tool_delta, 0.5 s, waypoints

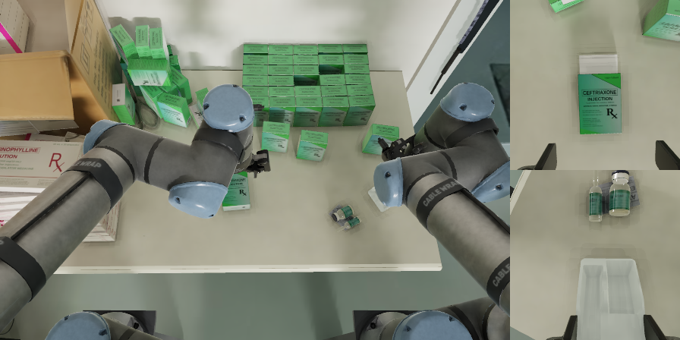R 352 879 372, -5 100 -6, -47 3 88, 60. L -35 814 362, -1 100 9, 100 0 8, 88. Camera 965, 1 91 42, 100 -1 0

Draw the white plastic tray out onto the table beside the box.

R457503544498580498460 L500500500500500500499
